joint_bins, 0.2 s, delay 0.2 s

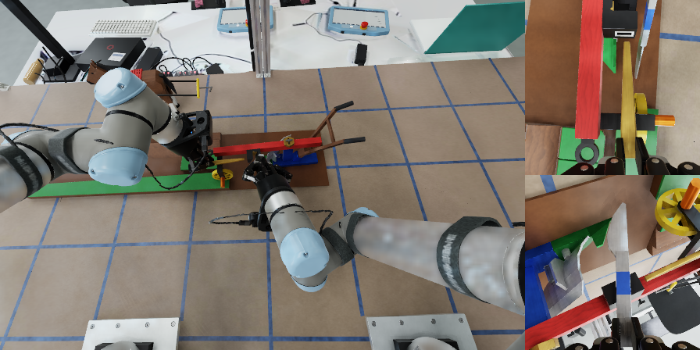R joints 120 -60 130 -222 -102 -146, 506 11 154, 85 25 -47, -5 91 41, 13. L joints -91 -103 -112 -52 76 82, 527 164 124, 3 -26 -97, -100 -10 -1, 14. Camera 219 -14 696, 41 3 -91, -2 -100 -5

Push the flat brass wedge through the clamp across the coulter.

128 128 128 128 128 128 0 128 128 128 128 128 128 0
